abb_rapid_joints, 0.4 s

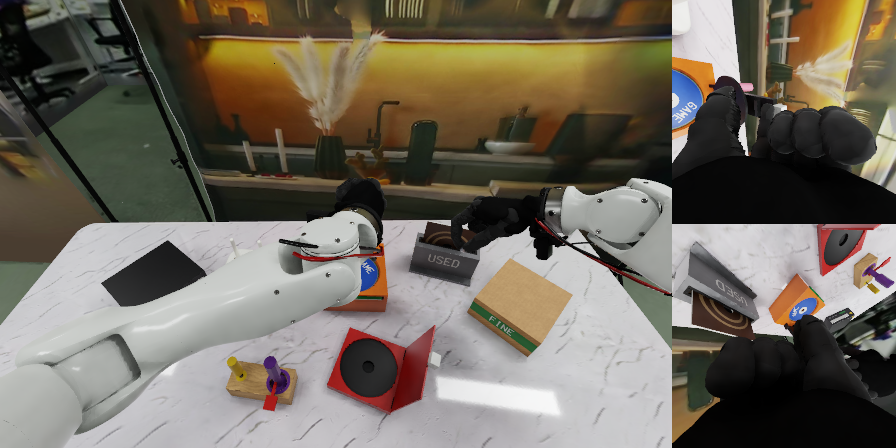R joints -31 -22 19 -78 9 -32 28, 476 -268 233, -38 80 -47, -91 -23 34, 0, tips 14 -142 183, 12 -160 185, 10 -130 121, 20 -128 110, 29 -125 98. L joints 40 -76 -22 -96 111 -14 -51, 549 -43 267, 54 49 -68, 81 -54 25, 41, tips -49 130 184, -46 191 185, -16 137 116, -2 136 108, 9 134 100. Camera 74 -30 702, 71 1 -71, -1 -100 -2
T_ROB_R: MoveAbsJ [-30.8,-22.3,19.2,-77.8,9.1,-32.0,28.1], vmax, fine, tool0;
T_ROB_R: g_MoveTo 0.0;
T_ROB_R: Set_thumb [14.3,-142.0,182.6];
T_ROB_R: Set_index [12.0,-160.0,185.0];
T_ROB_R: Set_middle [10.1,-129.8,121.1];
T_ROB_R: Set_ring [20.1,-127.7,110.4];
T_ROB_R: Set_little [28.9,-125.3,98.1];
T_ROB_L: MoveAbsJ [40.4,-75.9,-21.6,-96.2,111.0,-14.2,-50.8], vmax, fine, tool0;
T_ROB_L: g_MoveTo 41.4;
T_ROB_L: Set_thumb [-49.5,129.6,183.7];
T_ROB_L: Set_index [-46.0,191.2,184.9];
T_ROB_L: Set_middle [-16.1,136.5,116.3];
T_ROB_L: Set_ring [-1.9,136.3,108.1];
T_ROB_L: Set_little [9.4,134.0,100.3];

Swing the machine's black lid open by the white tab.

T_ROB_R: Set_thumb [14.1,-142.2,182.6];
T_ROB_R: Set_index [11.7,-160.4,185.3];
T_ROB_L: MoveAbsJ [35.9,-79.1,-23.6,-85.6,109.9,-14.6,-44.1], vmax, fine, tool0;
T_ROB_L: g_MoveTo 43.5;
T_ROB_L: Set_index [-45.6,190.8,184.9];
